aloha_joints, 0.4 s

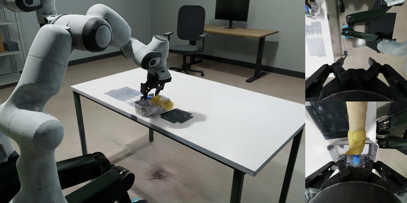R joints 8 30 4 -96 18 131 57, 683 -66 89, 7 29 -96, -98 22 -1, 60. L joints 0 -42 -1 -140 -1 98 45, 329 238 315, 1 0 -100, -100 2 -1, 85. Camera -228 -992 608, 65 65 -39, 71 -71 -1
[-0.002, -0.738, -0.019, -2.438, -0.020, 1.708, 0.788, 1.00, 0.134, 0.518, 0.071, -1.672, 0.319, 2.291, 0.998, 0.71]

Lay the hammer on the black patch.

[-0.002, -0.738, -0.019, -2.438, -0.020, 1.708, 0.788, 1.00, 0.137, 0.516, 0.067, -1.675, 0.318, 2.283, 0.998, 0.71]
